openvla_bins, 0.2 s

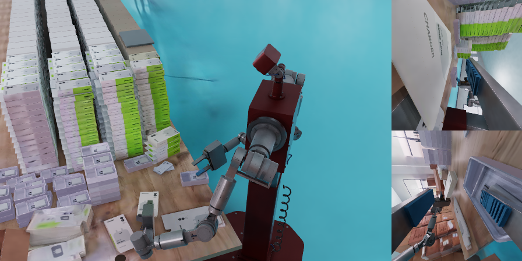R 5 192 1960, -80 53 -26, 25 70 67, 74. L -204 343 1740, -5 -40 91, 0 -91 -40, 35. Base. Head 0 54. Camera 1339, 0 -83 -56

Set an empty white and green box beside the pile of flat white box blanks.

138 127 130 128 128 128 255 128 128 128 127 129 127 100 128 128 128 128 128
